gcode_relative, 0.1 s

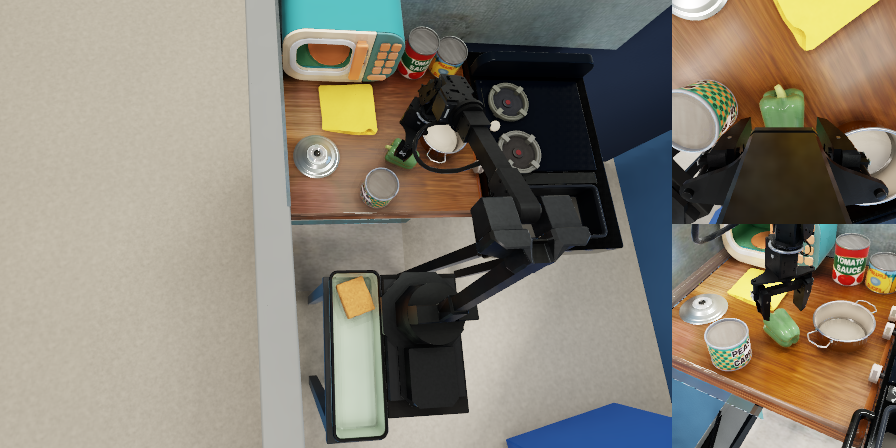R 312 23 129, -8 6 -100, 84 -54 -10, 56. Camera -1 251 770, 23 -13 -96, -3 -99 13

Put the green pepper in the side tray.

G91 G1 X-1.0 Y-0.2 Z-5.1
